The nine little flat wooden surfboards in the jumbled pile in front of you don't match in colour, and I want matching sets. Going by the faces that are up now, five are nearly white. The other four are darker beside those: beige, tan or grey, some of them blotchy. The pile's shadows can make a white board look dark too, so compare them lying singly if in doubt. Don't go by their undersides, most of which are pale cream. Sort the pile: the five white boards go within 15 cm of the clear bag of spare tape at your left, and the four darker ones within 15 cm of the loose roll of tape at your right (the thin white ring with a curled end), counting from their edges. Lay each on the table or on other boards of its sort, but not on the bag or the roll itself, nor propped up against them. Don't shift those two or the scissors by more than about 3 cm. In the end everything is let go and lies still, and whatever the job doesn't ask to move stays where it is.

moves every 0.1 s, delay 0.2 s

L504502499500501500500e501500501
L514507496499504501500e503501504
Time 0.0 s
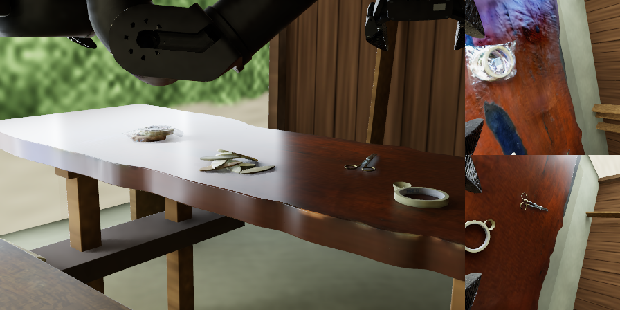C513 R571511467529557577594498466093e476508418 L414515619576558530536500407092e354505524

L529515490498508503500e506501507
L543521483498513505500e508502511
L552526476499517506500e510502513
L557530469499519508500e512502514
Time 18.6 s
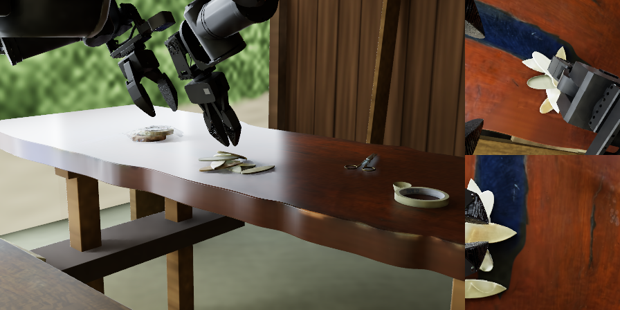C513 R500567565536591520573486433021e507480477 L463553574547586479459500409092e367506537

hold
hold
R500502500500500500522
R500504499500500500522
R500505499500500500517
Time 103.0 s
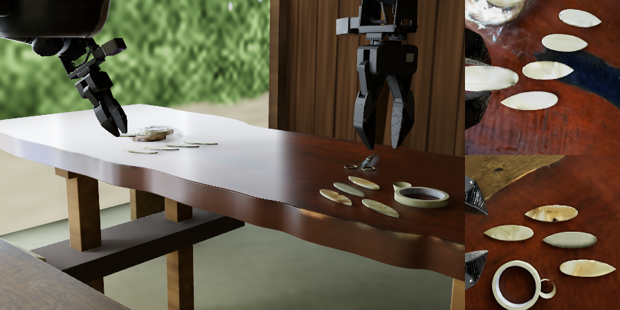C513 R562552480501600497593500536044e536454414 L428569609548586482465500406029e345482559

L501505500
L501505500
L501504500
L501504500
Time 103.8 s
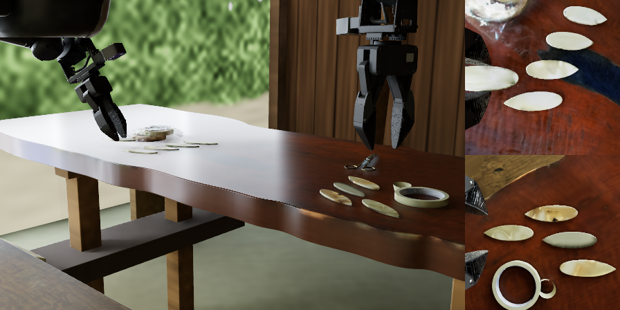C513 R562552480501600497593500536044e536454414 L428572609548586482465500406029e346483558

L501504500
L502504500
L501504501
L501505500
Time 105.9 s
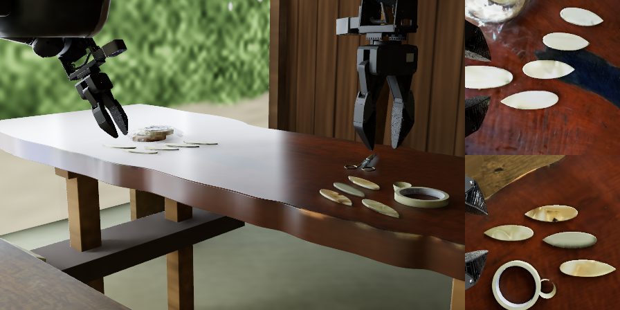C513 R562552480501600497593500536044e536454414 L428567609548586482465499406042e344482559

L499468500
L500489501
L499501498
L499500498
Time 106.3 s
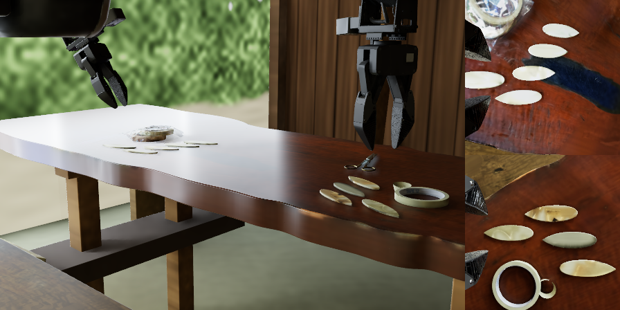C513 R562552480501600497593500536044e536454414 L428551610548586483465501406042e339475561

hold
hold
hold
hold
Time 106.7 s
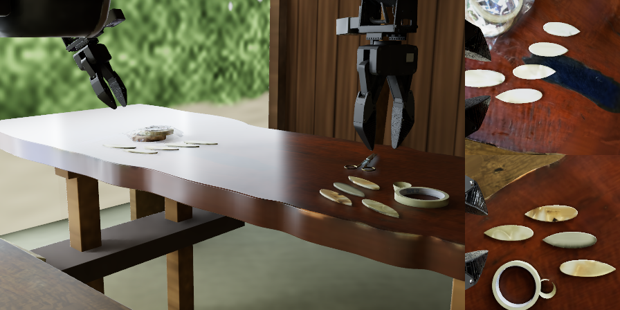C513 R562552480501600497593500536044e536454414 L428551609548586482465500406042e339475561

hold
hold
hold
hold
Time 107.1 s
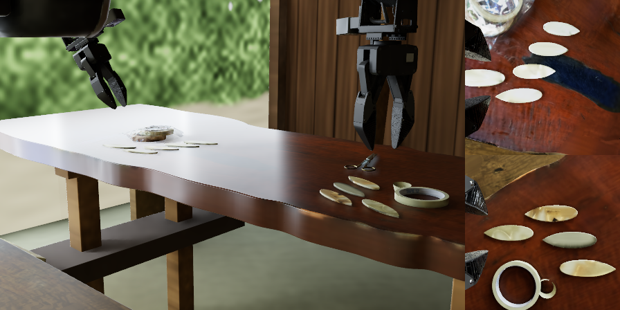C513 R562552480501600497593500536044e536454414 L428551609548586482465500406042e339475561

hold
hold
hold
hold
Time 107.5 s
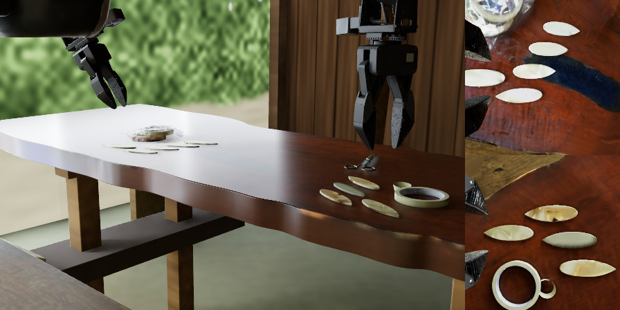C513 R562552480501600497593500536044e536454414 L428551609548586482465500406042e339475561

hold
hold
hold
hold
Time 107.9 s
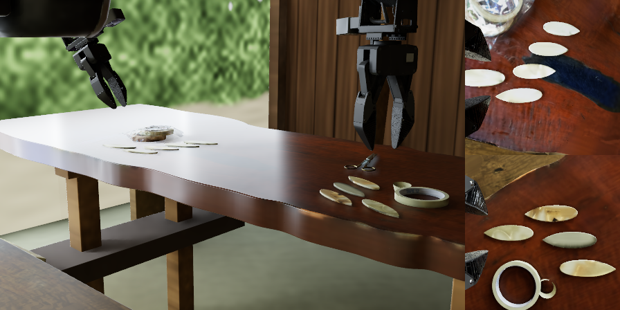C513 R562552480501600497593500536044e536454414 L428551609548586482465500406042e339475561

done
